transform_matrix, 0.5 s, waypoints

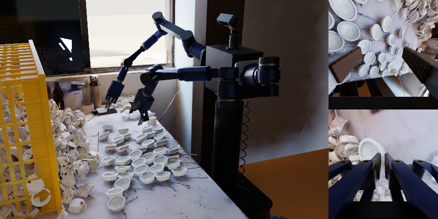R 561 -510 83, 51 22 -83, -86 9 -50, 7. L 521 49 207, 20 -50 -84, 33 -78 54, 74. Camera 933 1618 845, -32 -88 -34, -94 34 0
right matrix: 0.029 -0.861 0.508 0.561 -0.972 0.095 0.215 -0.510 -0.233 -0.500 -0.834 0.083; gripper: 0.007
left matrix: 0.923 0.327 0.201 0.521 0.384 -0.777 -0.499 0.049 -0.007 0.538 -0.843 0.207; gripper: 0.074

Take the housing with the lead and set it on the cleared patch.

right matrix: 0.025 -0.860 0.510 0.561 -0.973 0.096 0.210 -0.512 -0.230 -0.502 -0.834 0.054; gripper: 0.004
left matrix: 0.924 0.326 0.201 0.521 0.383 -0.778 -0.499 0.049 -0.007 0.538 -0.843 0.207; gripper: 0.075
